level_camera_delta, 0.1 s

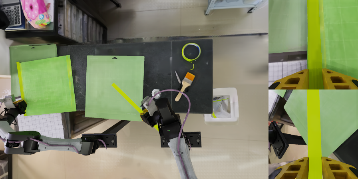R -143 944 -135, -77 63 7, 53 59 61, 16. L -921 1034 -96, -10 79 61, 99 1 15, 16. Camera 1055, -20 98 -2, 98 20 0

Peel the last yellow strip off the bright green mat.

R490472520516498511497 L505508497497499497496
